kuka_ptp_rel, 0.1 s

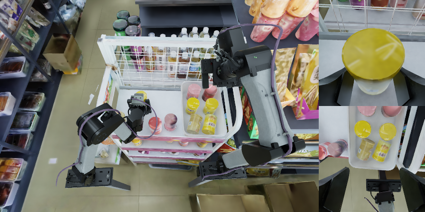R joints 14 86 111 -87 6 12, 275 -252 324, 47 1 -88, 0 -100 -1, 87. L joints -46 123 37 77 -40 -9, 380 60 50, 99 -11 -12, -11 -99 5, 60. Camera -101 -22 896, 46 -1 -89, -5 -100 -1

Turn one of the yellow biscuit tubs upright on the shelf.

L: PTP_REL {A1 -0.06, A2 0.44, A3 0.03, A4 -0.13, A5 0.10, A6 0.43}
L: GRIP(50.2)
